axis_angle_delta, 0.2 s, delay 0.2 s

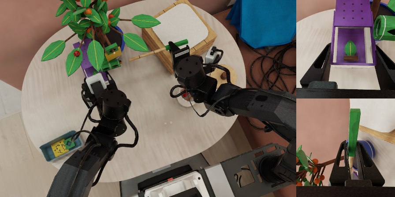R 440 -118 171, 90 6 -42, -42 -2 -91, 11. L 437 117 136, 91 6 -41, 6 -100 0, 60. Camera 165 54 910, 21 -7 -98, -34 -94 0

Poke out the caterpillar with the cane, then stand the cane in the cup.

right position: 0.1 1.1 0.7; rotation: 0.67 -0.73 0.15 1.6; gripper: 0.0
left position: 0.1 -0.3 -0.3; rotation: 0.58 0.73 0.35 0.4; gripper: 4.5
